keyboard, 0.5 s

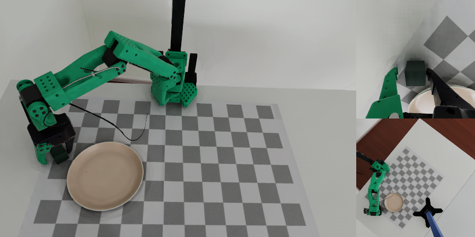R -198 457 252, 1 100 0, 81 0 58, 39. Camera 469, 5 79 61, 100 -7 0

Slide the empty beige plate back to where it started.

> d20 r42 w3 k4 q1 j5
